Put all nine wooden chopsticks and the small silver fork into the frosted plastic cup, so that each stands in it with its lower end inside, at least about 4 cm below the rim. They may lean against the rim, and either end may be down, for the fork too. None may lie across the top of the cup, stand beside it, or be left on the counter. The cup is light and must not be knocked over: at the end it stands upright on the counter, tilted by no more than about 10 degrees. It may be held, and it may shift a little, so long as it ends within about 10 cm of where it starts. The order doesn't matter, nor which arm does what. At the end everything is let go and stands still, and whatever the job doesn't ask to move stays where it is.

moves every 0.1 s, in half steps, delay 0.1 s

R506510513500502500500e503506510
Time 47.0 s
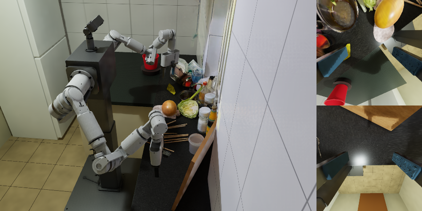C534 R500747472504600499487500401094e451709450 L521729684493600499428494431094e491692722

R517536559500508500500e513520543 L504498498
R528566610500516502500e523534580 L504498498
R531586653498520500500e527542612
R530588682493520493500e521542632
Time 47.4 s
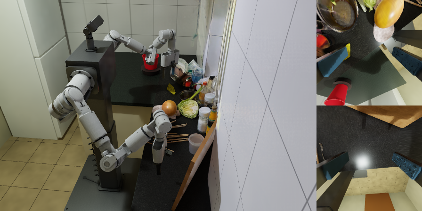C534 R505758487503600497476498403094e453713461 L521729684493600499428494431094e491692722

R525578701492514487500e514534643
R519556701496512480500e505524638
R513534684497508476500e498514625
R511512648500504478500e495504599
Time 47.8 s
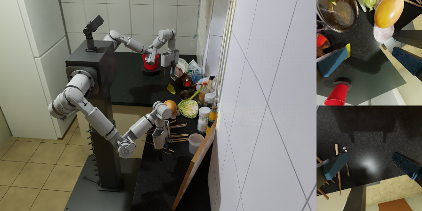C534 R510774526514599491463496407094e456720487 L521729684493600499428494431094e491692722

R505498598500500486500e497500563
R500496540501498494500e499498526
R499496512
R499496506
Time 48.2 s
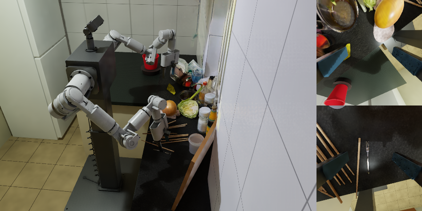C534 R511776542522597490462499408094e455721499 L521729684493600499428494431094e491692722

R499494506
R499494506
R501496506
R500498504
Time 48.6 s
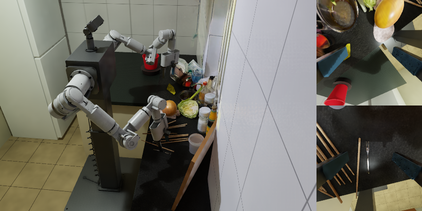C534 R511776543522597490462499408094e455721499 L521729684493600499428494431094e491692722

hold
R499520506e494504505
R496562515e483516508
R494568515e481518508
R495536509e491508505
R500508504
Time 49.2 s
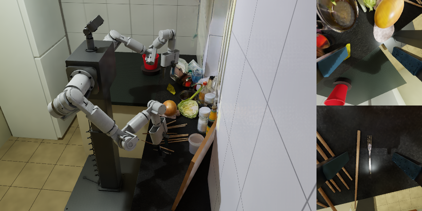C534 R510786545522597490462500408094e452723500 L521729684493600499428494431094e491692722

hold
hold
hold
R500502500500500500460
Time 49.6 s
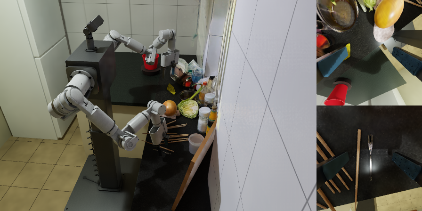C534 R510786545522597491462500408094e452723500 L521729684493600499428494431094e491692722

R502504498500500500460
R502504500500500500460
R500504500500498500460
R500504500500498500464
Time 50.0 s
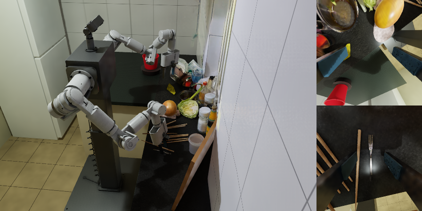C534 R510787545522597491462500408050e452723500 L521729684493600499428494431094e491692722

R500506498500500500477
R502506498500500500490
R502506498
hold
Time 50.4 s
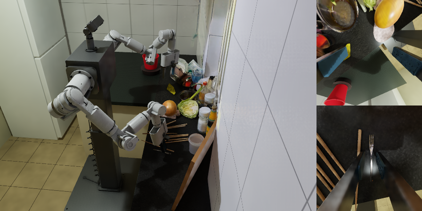C534 R510787545522597491462500408022e452724500 L521729684493600499428494431094e491692722

R500504500
R500504500
R500504500
R500506500
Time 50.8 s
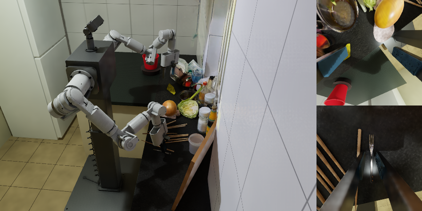C534 R510788545522597491462500408021e452724500 L521729684493600499428494431094e491692722

R500506500
R500506500
R500504500
R500504500
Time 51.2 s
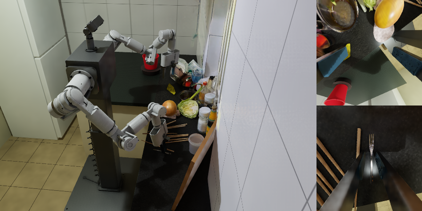C534 R510789545522597491462500408021e451724500 L521729684493600499428494431094e491692722

R500506500
R500506500
R500506498
R500506498
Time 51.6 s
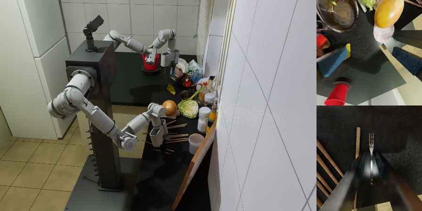C534 R511790545522597491462500408021e451724500 L521729684493600499428494431094e491692722

R498504500
R500504500
R500506500
R500500500
R500500500
R498500500
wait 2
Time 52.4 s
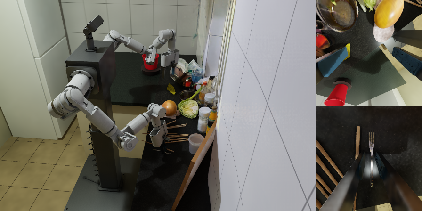C534 R510791545523597491462500407021e451724500 L521729684493600499428494431094e491692722

R500500500500500500480
R500500500500500500480
R500500500500500500490
hold
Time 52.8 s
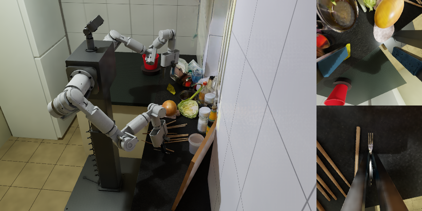C534 R510791545523597491462500407004e451724500 L521729684493600499428494431094e491692722

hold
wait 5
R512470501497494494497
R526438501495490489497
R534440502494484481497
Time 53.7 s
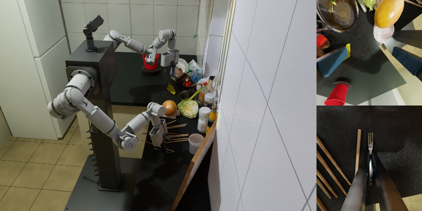C534 R512787545525596490464500407004e452724500 L521729684493600499428494431094e491692722

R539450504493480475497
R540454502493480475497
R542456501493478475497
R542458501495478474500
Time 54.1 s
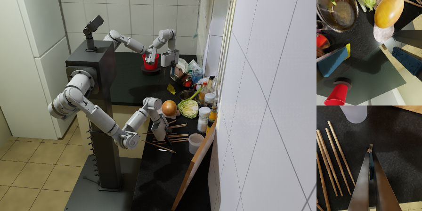C534 R520776546543590491479500402000e454722496 L521729684493600499428494431094e491692722

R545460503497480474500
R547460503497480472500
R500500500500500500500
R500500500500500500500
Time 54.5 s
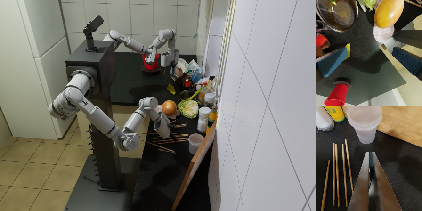C534 R528768546559581495492500400000e455721490 L521729684493600499428494431094e491692722

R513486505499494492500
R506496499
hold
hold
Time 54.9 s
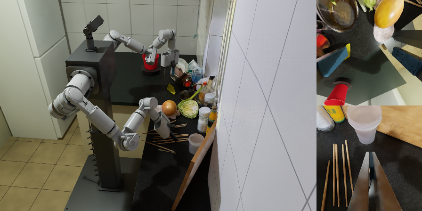C534 R529767547560580496493500400000e455721490 L521729684493600499428494431094e491692722

hold
R500498500500500500517
R500500500500500500517
R500500500500500500511
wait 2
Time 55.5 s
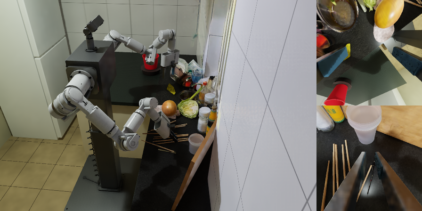C534 R529767547560580496493500400017e454721492 L521729684493600499428494431094e491692722

hold
R494510503502506504500e494506517
R476538515508526517500e480518559
R439570531514546537500e466526606
R400584545515552547500e454522624
R381578554514546549500e452512614
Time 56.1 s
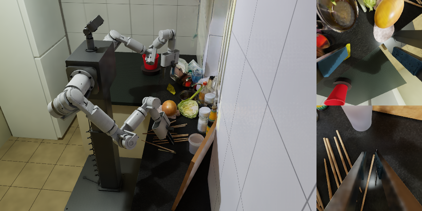C534 R520778551543590489469503405017e450724504 L521729684493600499428494431094e491692722

R410548540508528535500e466504572
R460518519504510516500e485500530
R492502505
hold
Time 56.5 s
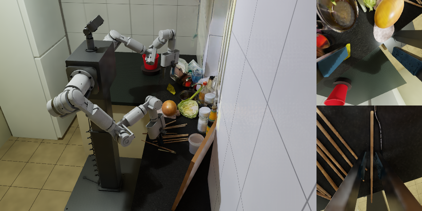C534 R505787557521597488453500412017e444726518 L521729684493600499428494431094e491692722

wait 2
R500510498
R501518494
R502516496
R500514500
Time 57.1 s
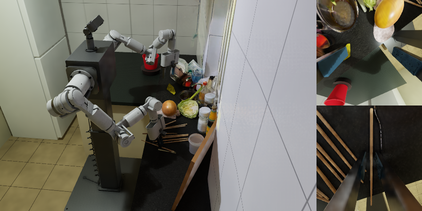C534 R505789557521597488453500412017e444726518 L521729684493600499428494431094e491692722

R500510500e510496485
R500506500e514496482
R500502500500500498483
R500500500500500500483
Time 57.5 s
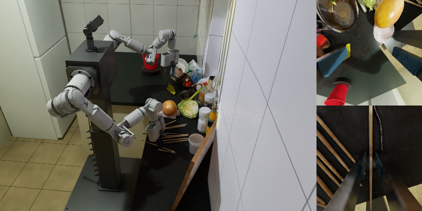C534 R506791556521597488453500412012e445726516 L521729684493600499428494431094e491692722

R500500498500500500493
hold
hold
hold
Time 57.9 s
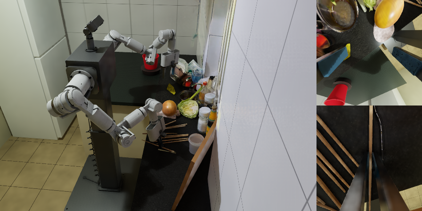C534 R506791556522597488452500412005e445726516 L521729684493600499428494431094e491692722

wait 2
R508464499497496494496
R518430498493492489496
R526428497490486481496
R532434498489482473496
R538438498489482473496e525486473
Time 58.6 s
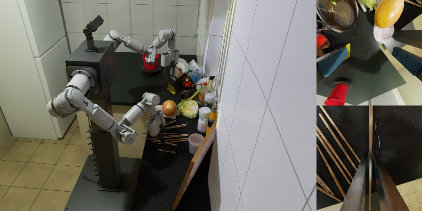C534 R510778556533593485459500409005e448724514 L521729684493600499428494431094e491692722

R542442493489482473496e529484469
R545440493491482471496
R546442495493482473496
R548446495493482473496
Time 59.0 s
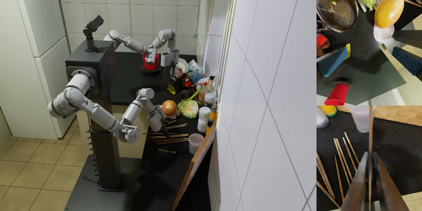C534 R518765555553583485472500404005e452722508 L521729684493600499428494431094e491692722

R552446494493482471496
R550448494495482470496
R552448494495482470496
R552450494495482470496
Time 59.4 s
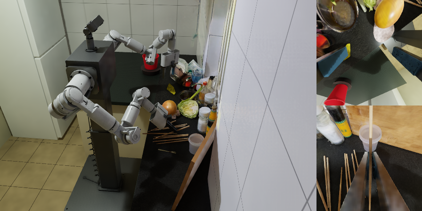C534 R529754554572569490486500401005e455721500 L521729684493600499428494431094e491692722

R552450494497482470496e518484444
R553450492499482470497e517480438
R553450492501482472497
R551452492501482472497
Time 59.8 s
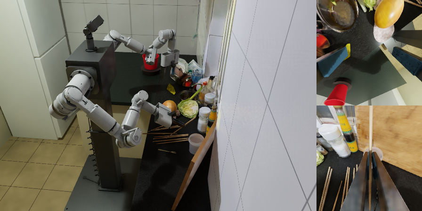C534 R541743553586551500500500400005e457718489 L521729684493600499428494431094e491692722

R554452496501482472497
R554454496503482472497
R554452494505482469497
R554454494505482471497
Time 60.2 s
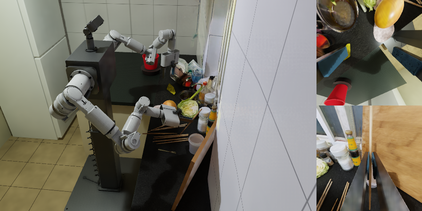C534 R552732553594530514514500401005e457715477 L521729684493600499428494431094e491692722

R553454492505482471497e501482456
R554454496505482471497
R554454494505484471497
R528474499504490483497
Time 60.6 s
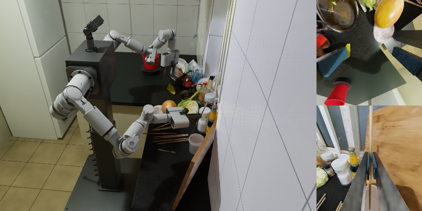C534 R564722552596508528528500404005e456713468 L521729684493600499428494431094e491692722

R506494497
hold
hold
hold
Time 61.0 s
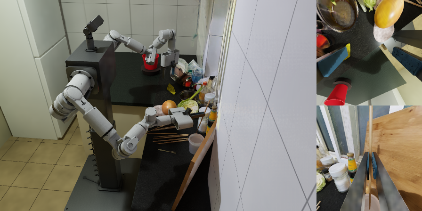C534 R567720551595504530530499404005e456714467 L521729684493600499428494431094e491692722

R500512500
R500524500
R500528502
R500528502
R498528500
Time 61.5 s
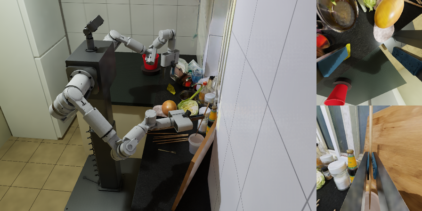C534 R567725551595504530530499405005e454716468 L521729684493600499428494431094e491692722

R498528500
R500528500
R500520500
R500520500
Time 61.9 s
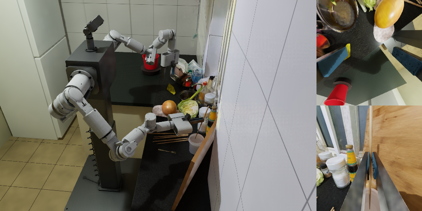C534 R567731551595504530530499405005e451719470 L521729684493600499428494431094e491692722

R500524502
R500528502
R500528500
R500528500
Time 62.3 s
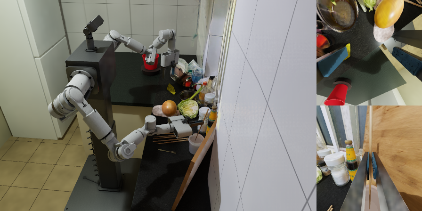C534 R567736551595504530530499405005e449722472 L521729684493600499428494431094e491692722

R498528500
R498528502
R500520502
R500520500
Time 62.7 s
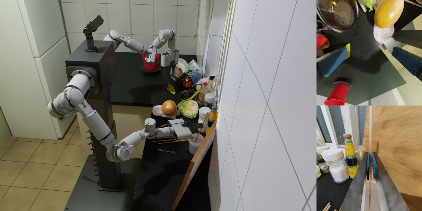C534 R567742551595504530530499405005e447725475 L521729684493600499428494431094e491692722

R500524500
R498528500
R500528500
R500528502
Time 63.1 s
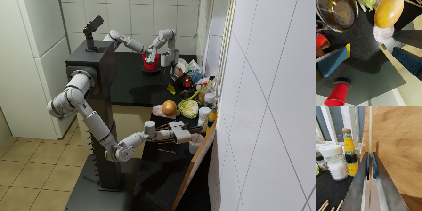C534 R567747551595504530530500405005e444728478 L521729684493600499428494431094e491692722

R500526502
R498528502
R498520500
R500506500498500500518
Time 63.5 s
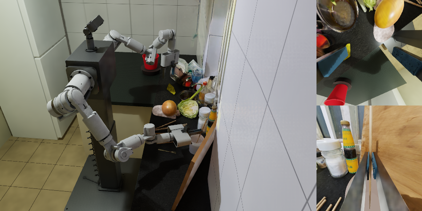C534 R567753551595504530530500405005e442730481 L521729684493600499428494431094e491692722

R500500500500500500518
R500502500500500500511
hold
hold
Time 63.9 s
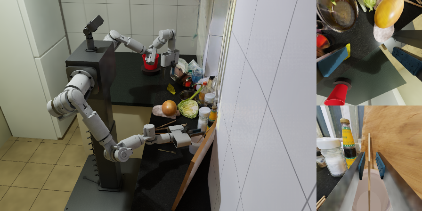C534 R567753551595504530530499405022e442730481 L521729684493600499428494431094e491692722

hold
R483478490499500508500
R465474490496498517500
R442464486495498527500
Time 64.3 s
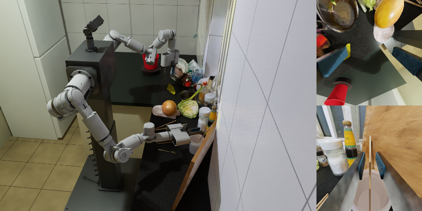C534 R564750551595508530531499405022e444727476 L521729684493600499428494431094e491692722

R428454472492502533500
R419448477492500535500
R460466482494500519500
R495490491
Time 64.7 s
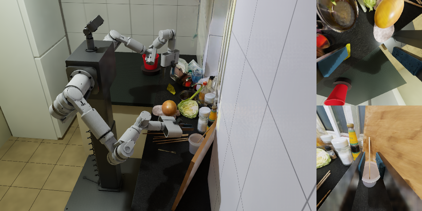C534 R550741546591529529530500405022e452713459 L521729684493600499428494431094e491692722

hold
hold
hold
R500504502500500502500e504498502
R497520508501500508500e509494507
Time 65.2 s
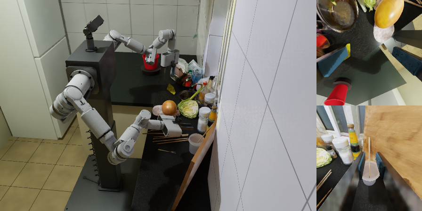C534 R550740546591531529530500405022e453711458 L521729684493600499428494431094e491692722

R492538517502500516500e516492514
R485554526502500522500e522488520
R481568530503502528500e527482525
R475578531504502532500e532478531
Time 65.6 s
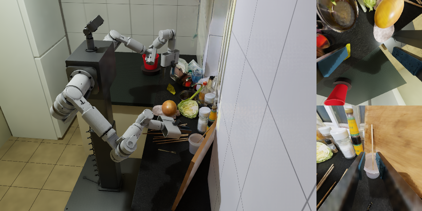C534 R547750549586543529529505405022e456709461 L521729684493600499428494431094e491692722

R467582530502504536500e536472532
R462582522500506538500e536468538
R460580517498508538500e539462540
R456576507494512539500e539456546
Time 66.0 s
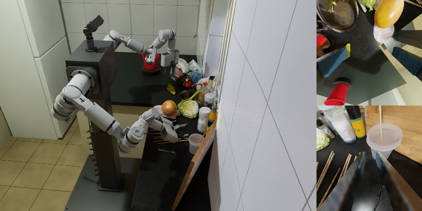C534 R540769554572564526522514404022e464703469 L521729684493600499428494431094e491692722

R456564499494516539500e537456546
R458554489492518537500e535452546
R466538482491520531500e531450547
R469526477491522529500e527448547
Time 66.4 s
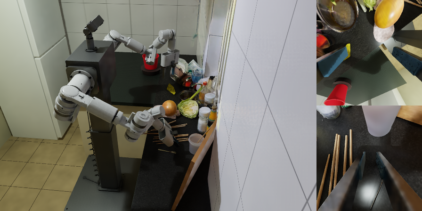C534 R531783552553584514505513401022e471693478 L521729684493600499428494431094e491692722

R475516475491524525500e523448548
R483504476490526521500e519450546
R488494479492524517500e515454541
R492488481493522513500e512458535
